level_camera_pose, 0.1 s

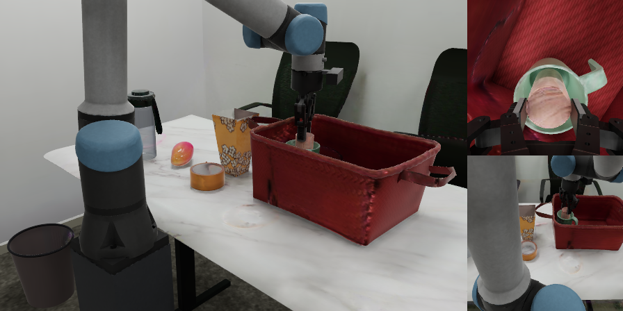R 176 317 1025, 0 100 0, -37 0 -93, 43. Camera 470, 0 35 94, 100 0 0
R544579506500600500463500407043

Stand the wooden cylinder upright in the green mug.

R544584506500600500463500407003
